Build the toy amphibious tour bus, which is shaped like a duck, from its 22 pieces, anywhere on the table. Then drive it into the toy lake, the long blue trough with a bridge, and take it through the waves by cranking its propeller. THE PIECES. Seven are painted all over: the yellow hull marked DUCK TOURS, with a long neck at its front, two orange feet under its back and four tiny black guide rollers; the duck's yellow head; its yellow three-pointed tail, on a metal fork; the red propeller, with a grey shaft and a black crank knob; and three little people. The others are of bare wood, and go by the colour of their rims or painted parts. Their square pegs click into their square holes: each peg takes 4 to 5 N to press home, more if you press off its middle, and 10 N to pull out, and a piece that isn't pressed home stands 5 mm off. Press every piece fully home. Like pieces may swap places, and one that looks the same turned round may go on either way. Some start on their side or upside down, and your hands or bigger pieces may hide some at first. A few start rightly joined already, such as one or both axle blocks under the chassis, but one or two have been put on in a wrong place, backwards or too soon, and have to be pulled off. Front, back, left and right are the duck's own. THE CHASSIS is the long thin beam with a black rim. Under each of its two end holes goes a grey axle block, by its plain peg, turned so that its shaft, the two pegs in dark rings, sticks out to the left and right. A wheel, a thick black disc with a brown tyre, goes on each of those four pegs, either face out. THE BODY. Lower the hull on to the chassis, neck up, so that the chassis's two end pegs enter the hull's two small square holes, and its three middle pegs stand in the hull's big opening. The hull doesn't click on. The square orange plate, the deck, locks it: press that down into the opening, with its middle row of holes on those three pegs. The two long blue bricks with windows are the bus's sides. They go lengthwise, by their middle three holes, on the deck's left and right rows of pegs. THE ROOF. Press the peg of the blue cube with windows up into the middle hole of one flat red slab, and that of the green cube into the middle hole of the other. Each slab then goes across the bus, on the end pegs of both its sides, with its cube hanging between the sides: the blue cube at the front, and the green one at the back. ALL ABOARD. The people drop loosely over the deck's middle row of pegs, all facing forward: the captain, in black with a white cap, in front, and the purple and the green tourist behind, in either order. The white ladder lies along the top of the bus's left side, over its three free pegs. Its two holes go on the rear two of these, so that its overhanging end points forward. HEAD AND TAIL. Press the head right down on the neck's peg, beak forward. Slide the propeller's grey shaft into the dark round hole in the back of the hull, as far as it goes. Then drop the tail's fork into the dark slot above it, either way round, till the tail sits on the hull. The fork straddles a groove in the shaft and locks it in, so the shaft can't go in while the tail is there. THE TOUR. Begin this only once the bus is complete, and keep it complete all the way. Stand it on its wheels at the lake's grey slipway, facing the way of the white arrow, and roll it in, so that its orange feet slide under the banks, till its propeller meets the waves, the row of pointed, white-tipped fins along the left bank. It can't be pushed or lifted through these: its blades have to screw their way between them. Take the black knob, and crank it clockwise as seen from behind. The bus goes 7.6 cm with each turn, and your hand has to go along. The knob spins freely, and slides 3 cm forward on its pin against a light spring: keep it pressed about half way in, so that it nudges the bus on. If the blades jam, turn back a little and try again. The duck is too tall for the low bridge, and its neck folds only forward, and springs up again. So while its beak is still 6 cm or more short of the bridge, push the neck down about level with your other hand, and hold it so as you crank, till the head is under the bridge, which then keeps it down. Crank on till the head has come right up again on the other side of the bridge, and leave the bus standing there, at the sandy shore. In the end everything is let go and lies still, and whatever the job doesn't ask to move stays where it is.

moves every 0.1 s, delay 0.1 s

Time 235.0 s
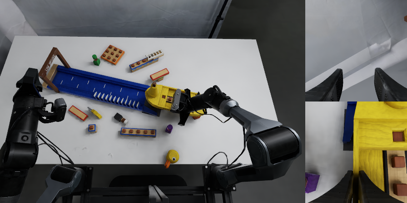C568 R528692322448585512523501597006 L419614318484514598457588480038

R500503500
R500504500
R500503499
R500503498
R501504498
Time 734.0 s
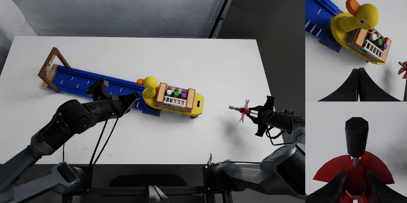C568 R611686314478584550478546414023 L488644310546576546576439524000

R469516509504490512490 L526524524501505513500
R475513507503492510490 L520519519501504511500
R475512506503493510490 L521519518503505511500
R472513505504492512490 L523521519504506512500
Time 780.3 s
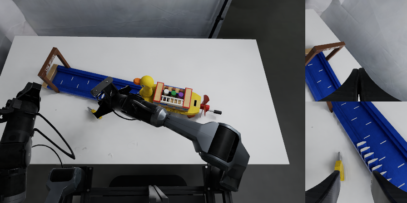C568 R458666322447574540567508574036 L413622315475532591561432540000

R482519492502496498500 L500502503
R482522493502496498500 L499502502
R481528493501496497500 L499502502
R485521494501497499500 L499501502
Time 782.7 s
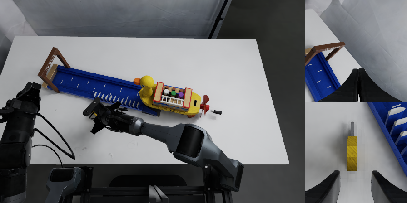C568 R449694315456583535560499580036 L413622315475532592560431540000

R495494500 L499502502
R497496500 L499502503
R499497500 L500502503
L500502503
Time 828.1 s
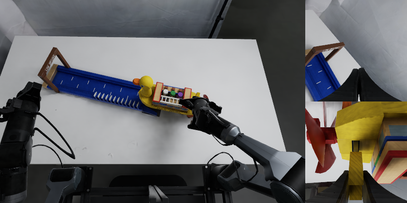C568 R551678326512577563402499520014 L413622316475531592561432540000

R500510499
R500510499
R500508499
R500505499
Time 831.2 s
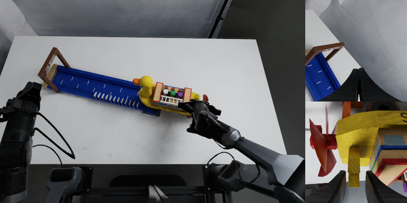C568 R549677322511577563402498520023 L413622316475531592561432540000

R499482490498511511500
R499487495497515514500
R498491499497517516494
R498492500497519518494
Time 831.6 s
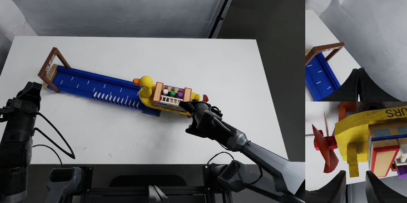C568 R549673319510580560404491528023 L413622316475531592561432540000

R498493501497520518494
R498493501497520518500
R497493502497520518500
R497494502496520518500
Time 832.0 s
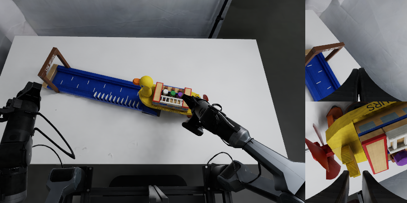C568 R548671320506584555417473549015 L413622316475531592561432540000

R496495503496520518495
R495495503495520518495
R495495503495520518500
R495495502495520518500
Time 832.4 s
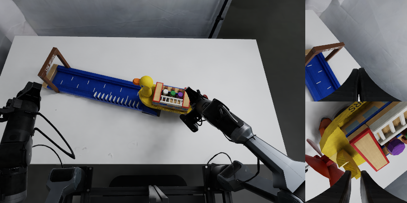C568 R547669321501587550436462567011 L413622316475531592561432540000

R495496503495519518500
R495496503495519518500
R494496504495520518500
R493495505495520518500
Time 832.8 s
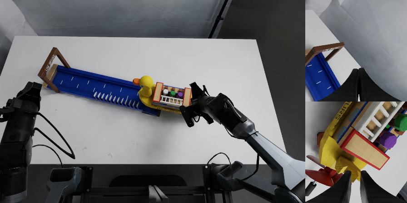C568 R547669322495589545458458580011 L413622316475531592561432540000

R493495506495520518495
R493494506495520518495
R493495506494520518494
R493495506494520518500
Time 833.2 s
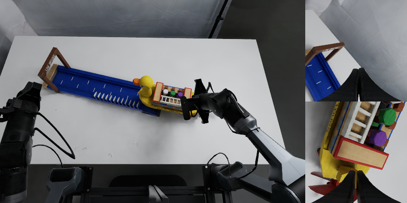C568 R546668323489591540485458590001 L413622316475531592561432540000

R493496507494519518500
R493496507494519518500
R494496508494520517500
R494495509494520517500
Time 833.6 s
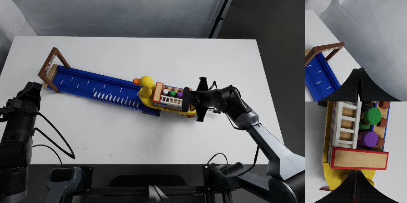C568 R545669325481591536511466593000 L413622316475531592561432540000

R494495510494520517500
R494495510494520517500
R495495510494520517500
R496495511494520517500
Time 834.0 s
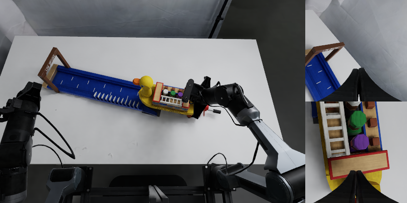C568 R544670326474591532536478591000 L413622316475531592561432540000

R496495512494520517500
R496495513494520516500
R497498512496516513500
R497500510498512510500
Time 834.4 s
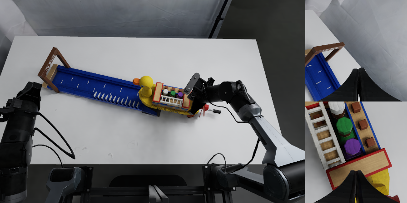C568 R544670328467589530557493582000 L413622316475531592561432540000

R498501509499509508500
R499504506500506506500
R499506505500504504500
R499506504501502502500
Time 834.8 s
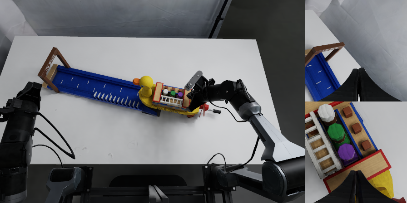C568 R544672330463588531564500577000 L413622316475531592561432540000

R499504504
R500501503
R499499503
R499498503
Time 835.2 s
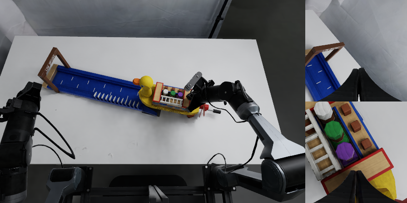C568 R544674330463588531565501576000 L413622316475531592561432540000

R499497503
R499497503
R499497503
R499497503
R499497503
R499498503
R500498502
R500498502
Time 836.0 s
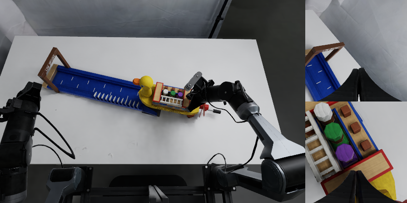C568 R544674330462587532565501576000 L413622316475531592561432540000

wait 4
R500502501
R500506501501501499500
R500508501
R500510500
R500511497
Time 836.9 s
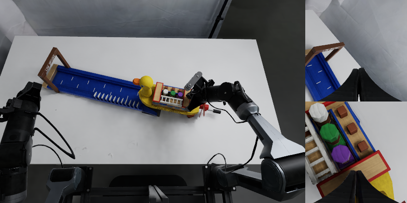C568 R544675331463587534566499575000 L413622316475531592561432540000

R500512494497499499500
R500512492496498498500
R500512491495498498500
R500510491496498498500
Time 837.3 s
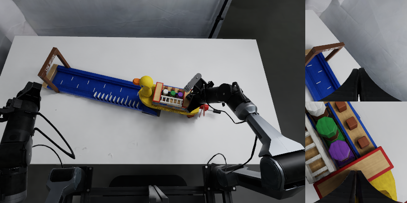C568 R544678331464587533566500575000 L413622316475531592561432540000

R501510491496498498500
R495510492496498498500
R490510494496498498500
R481510496496498498500
R474510498495499498500
R468510499495500498500
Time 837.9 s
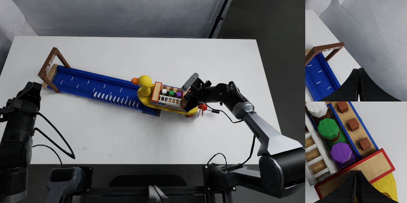C568 R541678332464587532566499575000 L413622316475531592561432540000

R465511500495500498500
R463511501496500498500
R462512502496500497500
R463512502496501497500
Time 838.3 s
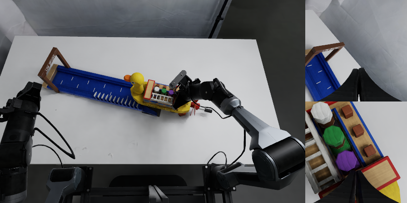C568 R530678334465588532566499575000 L413622316475531592561432540000

R463512502496501497500
R464513502496501497500
R464513502496501496500
R465514502496501496500
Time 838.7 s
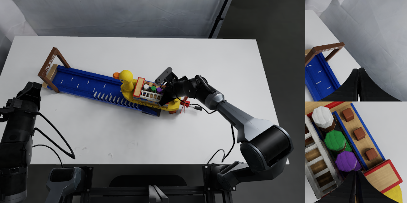C568 R518678337465588532567499574000 L413622316475531592561432540000

R467514501495501496500
R467515501495501496500
R467516500495501495500
R466515501496500495500
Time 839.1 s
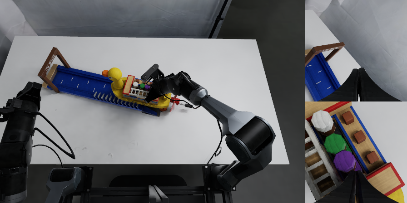C568 R504678341466588533569499573000 L413622316475531592561432540000

R466516501496500495500
R467517501496500495500
R467518501496500495500
R469518500496500495500
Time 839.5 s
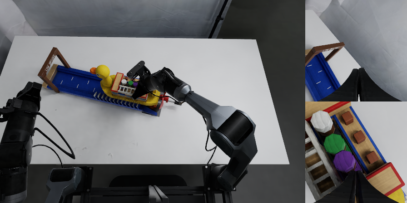C568 R491678344466588533569499572000 L413622316475531592561432540000

R475519499495500494500
R485519497495500494500
R488520496495500494500
R489520496496500494500
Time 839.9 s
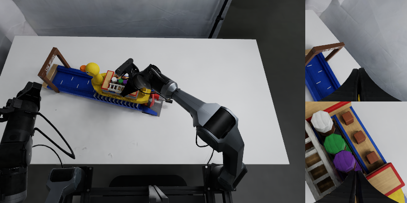C568 R482678346466588533569499572000 L413622316475531592561432540000

R489520496496500495500
R495520494496500495500
R497520494496500494500
R497521494496500494500
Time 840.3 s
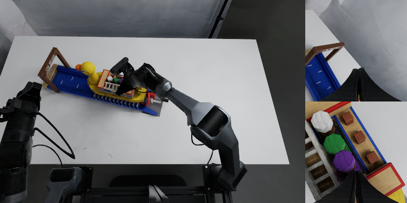C568 R478678347466588533569500573000 L413622316475531592561432540000

R495520494496500494500
R496521494496500494500
R497521494496500494500
R497521494496500494500
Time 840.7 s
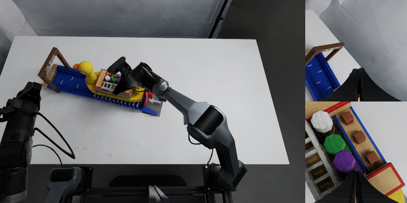C568 R475678348466588533569499572000 L413622316475531592561432540000

R499521493496500494500
R502521493496500494500
R503521492496500494500
R504521492496500494500
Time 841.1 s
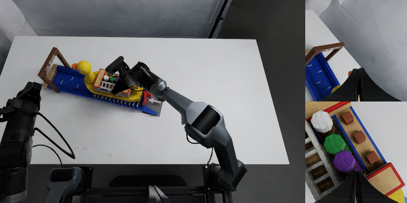C568 R473678348466588533569499572000 L413622316475531592561432540000

R504521492496500494500
R505521492496500494500
R505521492496500494500
R505521492496500494500
R505521492496500494500
R505521492496500494500
R505520492496500495500
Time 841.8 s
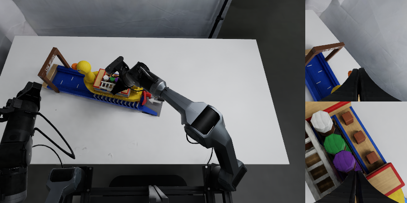C568 R473678348466588533569499572000 L413622316475531592561432540000

R505520492496500495500
R502513495497500497500 L505500509497501498514
R500505497499500498500 L510499518494501495506
R499502497500500499500 L515502528491501493505
R499498498501500500500 L518504533489501493500
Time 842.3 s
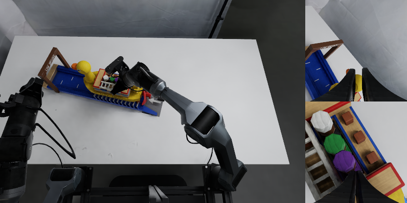C568 R473678348466588533569499572000 L414622320477535591559431542007

R498496499 L518506532489500494500
R499493498 L520511530488500495505
R501490497 L522515529488499496505
R502487496501500501500 L523517529488498497500
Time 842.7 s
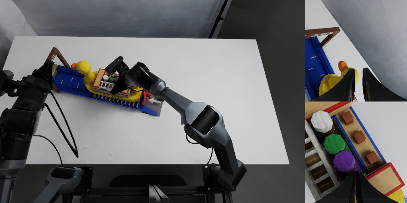C568 R473678348466588533569499572000 L421625331481548586555433550011

R505481496502499501514 L524521526488497498500
R509475496502498501506 L525525524487497499500
R512471497503497501500 L524525520488497500500
R508474498503497501500 L516517513492498501500
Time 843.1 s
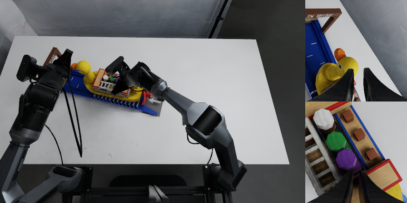C568 R474676347466588533568498573005 L429633341481561577552440561012

R513472502505495502507 L516519510492497502500
R518470504506492503508 L518523509492497503500
R523466506508490503505 L522529511490496503500
R515470507508492504500 L515520507493497502500
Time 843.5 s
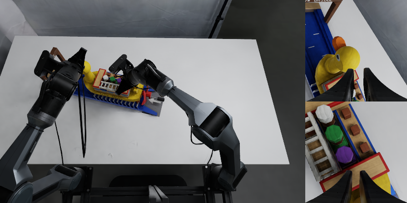C568 R479671347465588533563496577009 L436642346479568570551447567012

R517473506509491503510 L515521504493496504500
R523477505509490502510 L517524503493496505500
R529477506510488502505 L521530504491496506500
R534485504510488501509 L519533505492496507500
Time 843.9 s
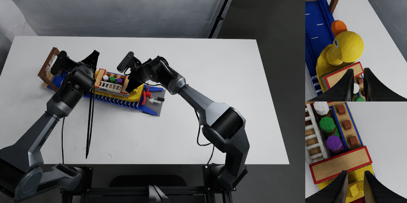C568 R486667349461586533554492584019 L442651348475574563551455573012

R536493501509488500509 L516532505493496507500
R534498499508489499505 L512527504495496507500
R532504496506490498500 L504523507497496505500
R530508493505491498500 L497521510499497504500
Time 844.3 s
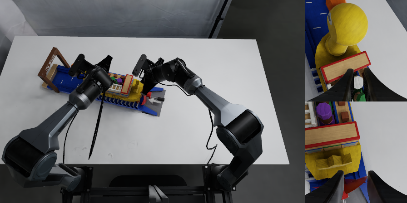C568 R498670348458585532542487590028 L448663351469577556552465578012

R530512491504492497500 L493520513500498503500
R528514489503493497500 L491519514
R527515488502494497500 L490519514
R525514488501494498500 L490518513
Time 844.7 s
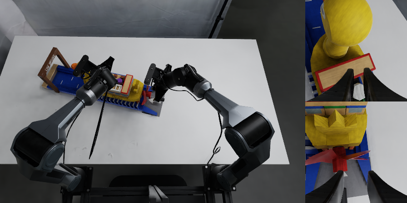C568 R508678344460588527533486593028 L447670354465577554551467579012

R517505493502496499500 L492512509
R514502494503497500500 L494508506
R512501495503498500500 L495506504
R513502494502498500500 L495505503
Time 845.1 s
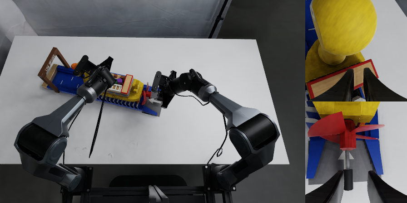C568 R515684339462590523527487595028 L445674357465577554551467579012

R511501495 L495505502
R509499497502499501500 L495504502
R506495500503499501500 L496503501
R505494501503499501500 L496502500
